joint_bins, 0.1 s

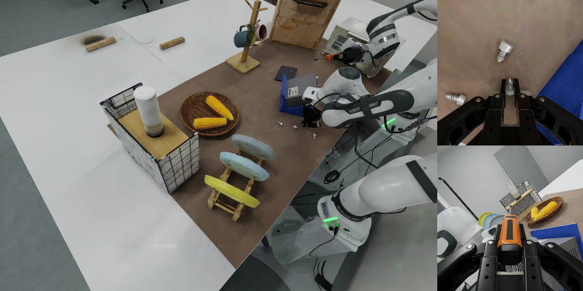R joints 22 -9 -10 -155 122 103 -115, 435 -56 239, 34 93 12, 77 -20 -60, 25. L joints -20 -15 -15 -161 -21 154 -73, 344 166 16, 8 -14 -99, 84 -52 15, 14. Camera 254 958 743, 34 -44 -83, -72 -69 8

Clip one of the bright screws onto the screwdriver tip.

128 128 128 128 128 128 128 1 128 126 128 128 128 126 128 0
